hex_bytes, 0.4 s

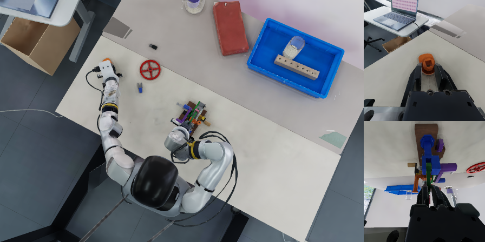R 28 1317 223, 32 79 53, -84 -1 54, 7. L -324 1443 506, -26 51 82, 96 2 29, 23. Camera 1468, 0 98 17, 100 0 0

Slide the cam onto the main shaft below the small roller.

800800800800800800FFF7FA7FD7FA8017FC80AFFF
